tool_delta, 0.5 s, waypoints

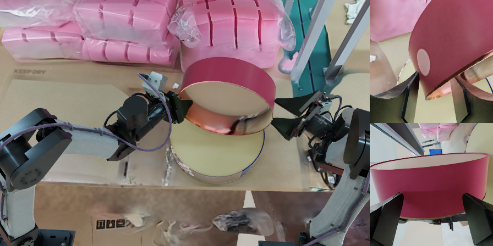R 242 791 457, -72 6 70, -2 99 -10, 87. L -28 785 496, 64 12 76, 75 -32 -58, 45. Camera 987, -2 88 47, 100 3 0

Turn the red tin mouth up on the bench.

R498495506502503491500 L502509501535509517455
